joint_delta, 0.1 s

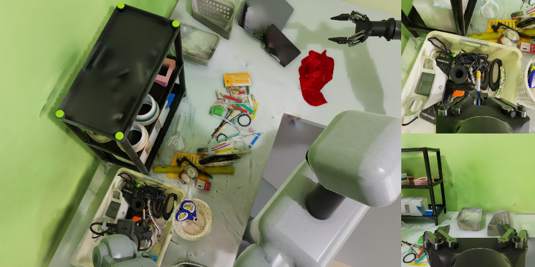R joints 50 -43 -56 91 59 -25 -79, 290 -573 298, 84 46 -27, 48 -88 -2, 89. L joints 63 57 -6 -117 -88 8 42, 349 331 154, 21 -33 -92, -83 -56 2, 5. Camera 150 279 1273, 22 -25 -94, -75 -66 0

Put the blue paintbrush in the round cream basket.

L410504531484508458579495
